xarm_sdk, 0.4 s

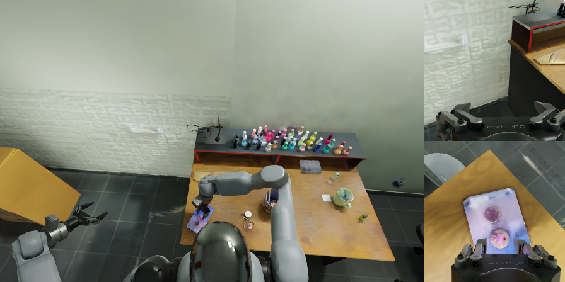R 340 108 28, -20 19 -96, 71 71 0, 43. L 307 589 284, 73 -39 -57, -47 -88 0, 102. Camera -69 2 1272, 62 2 -78, 0 -100 -3
right.set_servo_cartesian([339.8, 108.1, 28.0, -179.9, -16.0, 134.9])
right.set_gripper_position(358)
left.set_servo_cartesian([307.2, 588.9, 283.9, 179.7, -55.3, -27.8])
left.set_gripper_position(850)

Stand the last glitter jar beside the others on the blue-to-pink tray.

right.set_servo_cartesian([340.0, 96.0, 62.8, -180.0, -15.8, 134.8])
right.set_gripper_position(362)
